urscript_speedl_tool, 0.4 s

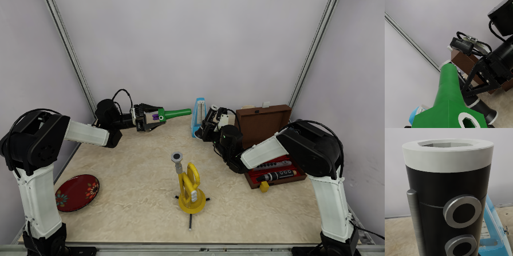R 66 496 631, -35 -2 94, 87 35 33, 33. L -121 418 575, 99 -10 13, 16 65 -74, 50. Camera 659, 0 64 77, 100 0 0

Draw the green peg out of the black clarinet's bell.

speedl(in_tool([-0.081, -0.022, 0.003, 0.21, 0.00, -0.46]), a=5) # right
rq_move(255) # right
speedl(in_tool([0.000, 0.001, 0.000, 0.00, 0.00, 0.00]), a=5) # left
rq_move(135) # left
